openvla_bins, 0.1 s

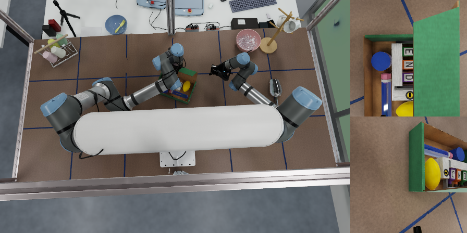R 268 -323 1600, -56 16 81, -78 -42 -46, 0. L 15 -317 1529, 1 23 97, 36 -91 21, 85. Camera 1628, -1 -23 -97

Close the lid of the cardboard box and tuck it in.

128 128 128 128 128 128 0 123 142 132 133 130 127 247
